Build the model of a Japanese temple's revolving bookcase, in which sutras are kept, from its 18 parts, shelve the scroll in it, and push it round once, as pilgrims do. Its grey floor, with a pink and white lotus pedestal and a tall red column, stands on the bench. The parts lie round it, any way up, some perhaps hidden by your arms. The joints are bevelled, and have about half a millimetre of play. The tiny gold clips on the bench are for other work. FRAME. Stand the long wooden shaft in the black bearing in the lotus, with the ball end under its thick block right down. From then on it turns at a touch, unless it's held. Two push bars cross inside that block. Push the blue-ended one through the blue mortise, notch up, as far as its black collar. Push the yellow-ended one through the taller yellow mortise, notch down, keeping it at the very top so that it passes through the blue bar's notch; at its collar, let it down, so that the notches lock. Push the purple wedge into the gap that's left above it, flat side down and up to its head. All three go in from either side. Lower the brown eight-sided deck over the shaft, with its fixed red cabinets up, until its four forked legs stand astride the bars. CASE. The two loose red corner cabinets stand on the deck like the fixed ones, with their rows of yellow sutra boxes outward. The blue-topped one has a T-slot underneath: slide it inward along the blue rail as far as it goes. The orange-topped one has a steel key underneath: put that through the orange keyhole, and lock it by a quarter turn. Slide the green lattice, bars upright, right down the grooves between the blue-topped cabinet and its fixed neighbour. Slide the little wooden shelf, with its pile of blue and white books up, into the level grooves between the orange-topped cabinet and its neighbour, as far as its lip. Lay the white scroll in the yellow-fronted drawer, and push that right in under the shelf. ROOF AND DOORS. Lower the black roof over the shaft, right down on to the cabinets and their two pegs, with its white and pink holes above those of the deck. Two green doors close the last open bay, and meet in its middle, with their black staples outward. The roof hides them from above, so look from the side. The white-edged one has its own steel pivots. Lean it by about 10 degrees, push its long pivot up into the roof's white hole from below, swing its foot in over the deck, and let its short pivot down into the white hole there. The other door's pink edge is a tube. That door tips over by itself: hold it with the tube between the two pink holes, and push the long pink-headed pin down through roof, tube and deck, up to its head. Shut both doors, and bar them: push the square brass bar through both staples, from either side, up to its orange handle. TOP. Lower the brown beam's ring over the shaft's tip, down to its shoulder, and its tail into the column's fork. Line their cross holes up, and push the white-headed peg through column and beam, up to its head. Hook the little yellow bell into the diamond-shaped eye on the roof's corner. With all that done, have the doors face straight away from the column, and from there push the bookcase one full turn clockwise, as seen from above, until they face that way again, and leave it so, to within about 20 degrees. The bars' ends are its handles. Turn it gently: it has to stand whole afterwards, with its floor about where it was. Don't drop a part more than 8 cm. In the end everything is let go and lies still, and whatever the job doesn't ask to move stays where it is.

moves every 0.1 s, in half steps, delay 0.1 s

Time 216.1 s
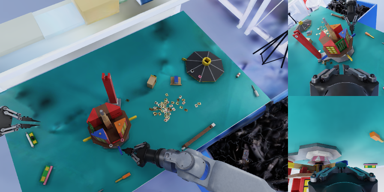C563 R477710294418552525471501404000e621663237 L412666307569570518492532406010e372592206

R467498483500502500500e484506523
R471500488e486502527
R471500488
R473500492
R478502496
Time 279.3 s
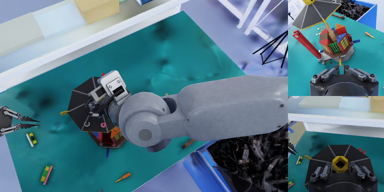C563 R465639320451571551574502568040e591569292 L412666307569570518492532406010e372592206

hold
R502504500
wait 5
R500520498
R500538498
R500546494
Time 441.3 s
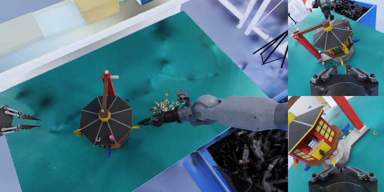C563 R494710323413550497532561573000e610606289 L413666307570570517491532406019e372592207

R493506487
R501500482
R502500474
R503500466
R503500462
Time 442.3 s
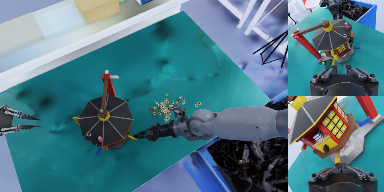C563 R489711308414551497532560573000e611606288 L413666307570570517491532406019e372592207

R470500445498496502500
R468500449
R467500457
R465498463
R463498467
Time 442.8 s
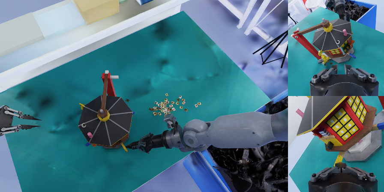C563 R482711297414550495531561573000e609608290 L413666307570570517491532406019e372592207

R464498473
R466498477500498500500
R469498482
R471498484
R475500486
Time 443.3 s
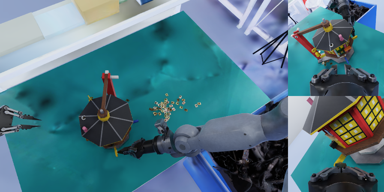C563 R474711292414550495531560574000e604610292 L413666307570570517491532406019e372592207

R477500488
R481498492
R482498495
R486500497
R486500495
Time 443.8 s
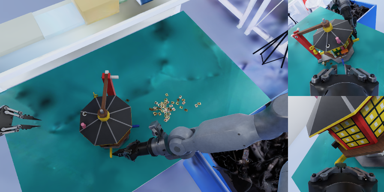C563 R469710290414550494530561574000e601611294 L413666307570570517491532406019e372592207

R496500500
R506498498
R526490500
R540480503
R546474504
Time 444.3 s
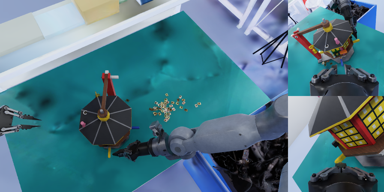C563 R471709290414550494530561573000e602611293 L413666307570570517491532406019e372592207

R546472502
R528484498
R510494497
R500500494
hold
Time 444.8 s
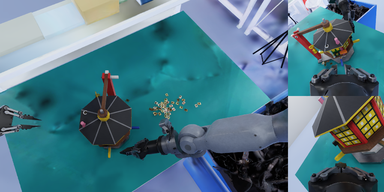C563 R478705291414550495530561573000e610606289 L413666307570570517491532406019e372592207

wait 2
R522470528500500506500
R542440555499500514500
R550454580501504512500
R546480574501504508500
R543490568501504508500
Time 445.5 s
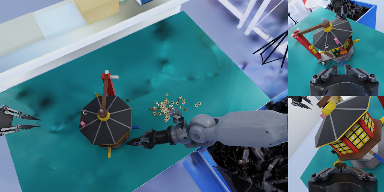C563 R485697299410543493525564573000e615603286 L413666307570570517491532406019e372592207

R530496549502504504500
R530508549500504504500
R534512551499502508500
R543520564499504508500
R530514549
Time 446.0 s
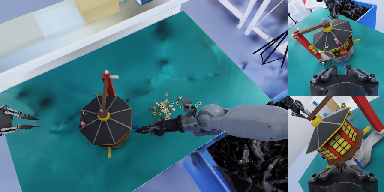C563 R494697312407537495522565572000e617605284 L413666307570570517491532406019e372592207

R521522538502504504500
R512524525
R514530521500502504500
R511522519
R509518517500502504500
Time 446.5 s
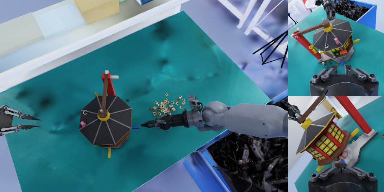C563 R499703319406534496521566572000e616609285 L413666307570570517491532406019e372592207

R505512514
R503510512
R501508510
R503506510500500502500
R503508508
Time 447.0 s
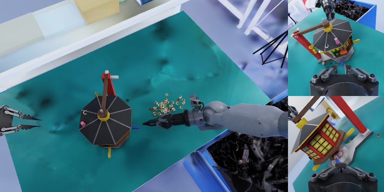C563 R500706321405532497520566572000e614612285 L413666307570570517491532406019e372592207

R503508510500502502500
R500504506
R500502504
R498498502
R498498502
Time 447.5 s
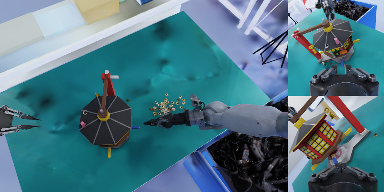C563 R501707322405532497520567572000e613614286 L413666307570570517491532406019e372592207

R498498502
R498498502
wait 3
R480506500
R460512501
R448516498
R452518498
R473510492
R493504487
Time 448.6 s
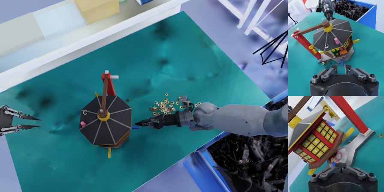C563 R491710322405531497520567572000e608617289 L413666307570570517491532406019e372592207

R503500482500504500500
R504500476
R503500462500506500500
R501500458500508500500
R494500445498510500500
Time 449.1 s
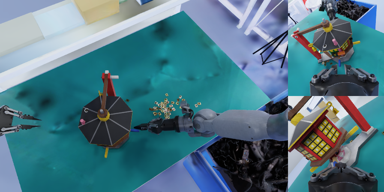C563 R491710318405531502523566571000e611617287 L413666307570570517491532406019e372592207

R489500437498512500500
R479498430498512500500
R475498430498512500500
R465496433498512502500
R461500437498514502500
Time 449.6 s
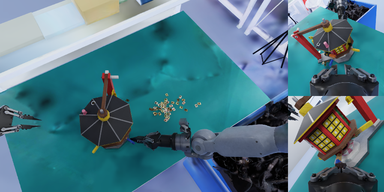C563 R486710305406531514532566568000e615618284 L413666307570570517491532406019e372592207

R452500442498514500500
R448500444498512500500
R444498453500512502500
R441498463500512502500e474556500
R440498473498512502500e474560494
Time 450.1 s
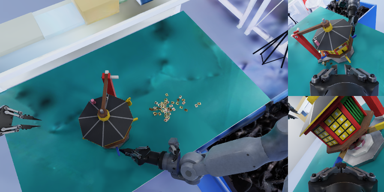C563 R475710294409531527541566563000e609626286 L413666307570570517491532406019e372592207

R443498481498512502500
R445496488500512502500
R446496492500510500500e471554492
R452498496500508500500e481556482
R457498505500510502500
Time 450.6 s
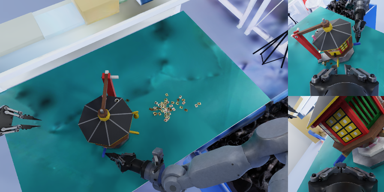C563 R461710291412531536547566558000e602639285 L413666307570570517491532406019e372592207

R461500509500510502500
R463500509500508500500e479542484
R469500512500508500500e490544477
R473500514500508500500
R477500512
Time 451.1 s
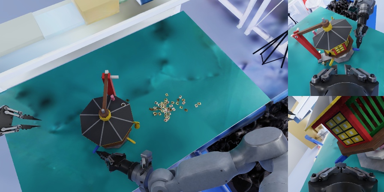C563 R452710294415531543551566554000e596649281 L413666307570570517491532406019e372592207

R479500512502504500500e491528483
R485502513e498534476
R487502507498506500500
R491500511
R490500505
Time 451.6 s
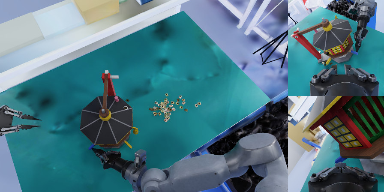C563 R448710296417531546554566552000e594654278 L413666307570570517491532406019e372592207

R498502502e506520480
R504500494e514522473
R523498490
R529490486
R527490484
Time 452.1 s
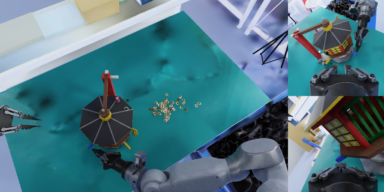C563 R449710296417531546554566552000e596657275 L413666307570570517491532406019e372592207

R517494487e522506482
R515496491e520510478
R517496493
R515494493
R513496493
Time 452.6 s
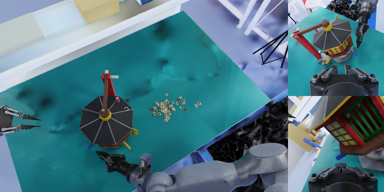C563 R453708293417531546554566552000e601657272 L413666307570570517491532406019e372592207

R513496493
R513498491e515506483
R513498491e516508481
R510498495
R506498498
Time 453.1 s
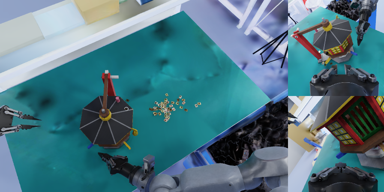C563 R456708291417531546554567552000e604657269 L413666307570570517491532406019e372592207

hold
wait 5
R505482484510488501500
R509464469518474501500
R523462466520468498500
R533462468522468498500
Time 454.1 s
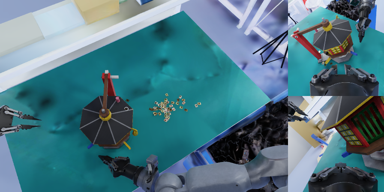C563 R457703287412527538547562563000e609653270 L413666307570570517491532406019e372592207

R550468472522470496500
R562476475521470494500
R543484487512482495500
R544486500511486493500
R557484494511482493500
